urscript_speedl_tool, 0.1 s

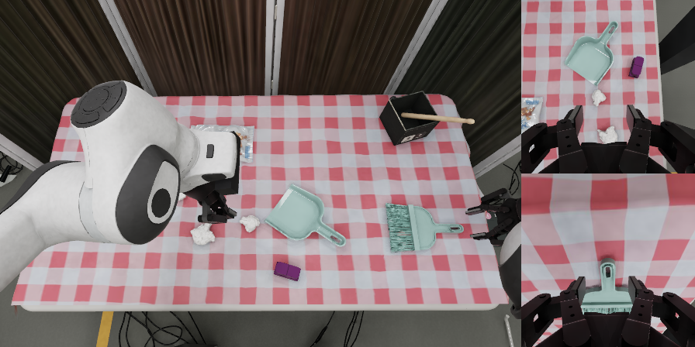R 525 834 216, -53 85 2, -4 1 -100, 51. L -65 611 210, 34 94 -1, -2 0 -100, 51. Camera 890, -1 92 39, 100 1 0

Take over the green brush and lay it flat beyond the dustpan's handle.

speedl(in_tool([-0.053, -0.002, -0.174, 0.00, 0.00, 0.00]), a=5) # right
rq_move(102) # right
speedl(in_tool([0.000, 0.000, 0.000, 0.00, 0.00, 0.00]), a=5) # left
rq_move(101) # left
